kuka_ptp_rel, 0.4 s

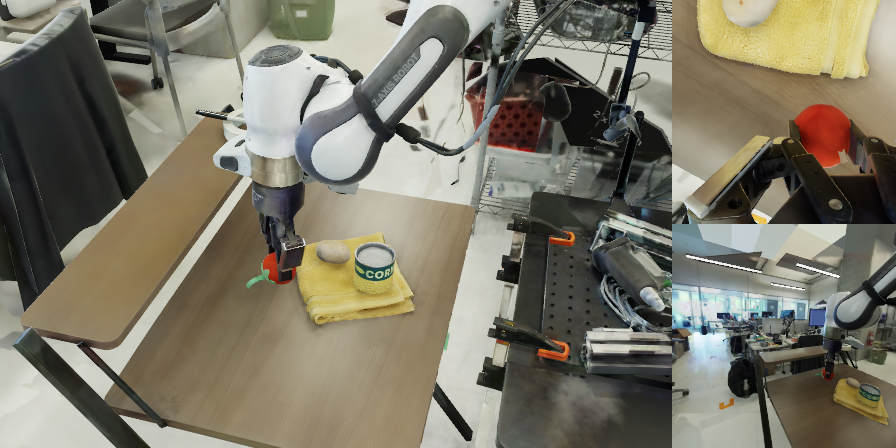R joints 0 51 9 -90 -11 142 -26, 689 104 89, 2 2 -100, -66 75 0, 41. Camera 326 907 812, 26 -76 -59, -95 -32 0

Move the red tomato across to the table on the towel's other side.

PTP_REL {A1 2.57, A2 4.90, A3 1.15, A4 5.24, A5 -1.80, A6 -0.49, A7 -4.38}
GRIP(0.0)
